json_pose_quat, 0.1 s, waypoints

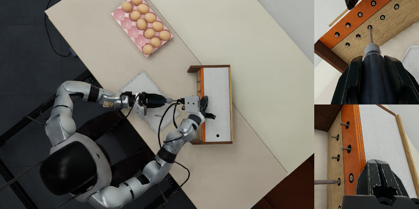R 475 -53 130, 79 35 -50, 60 -57 56, 0. L 337 33 72, 82 -57 -5, -47 -64 -61, 26. Camera 288 -3 1221, 2 3 -100, 83 -56 0
{"right": {"position": [0.475, -0.053, 0.130], "rotation": [0.072, 0.735, 0.458, 0.494], "gripper": 0.000}, "left": {"position": [0.337, 0.033, 0.072], "rotation": [0.018, -0.584, 0.427, -0.690], "gripper": 0.026}}

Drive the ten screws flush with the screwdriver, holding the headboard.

{"right": {"position": [0.468, -0.052, 0.114], "rotation": [0.062, 0.745, 0.462, 0.477]}, "left": {"position": [0.337, 0.032, 0.072], "rotation": [0.166, -0.478, 0.543, -0.670], "gripper": 0.000}}
